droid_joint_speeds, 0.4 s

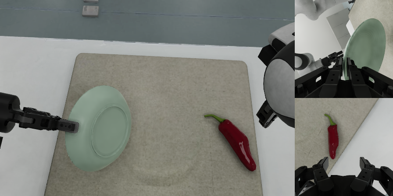R joints 9 -23 -3 -145 -2 122 -72, 409 -211 212, 0 -1 -100, 56 -83 0, 66. L joints 18 -5 15 -146 -54 79 -141, 335 211 224, -4 -98 -20, 44 16 -88, 8. Camera 108 34 757, 50 5 -87, 9 -100 0

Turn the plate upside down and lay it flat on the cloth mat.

[0.00, 0.00, 0.00, 0.00, 0.00, 0.00, 0.00, 0.23, 0.05, 0.19, 0.04, -0.01, -0.06, -0.08, -0.47, 1.00]
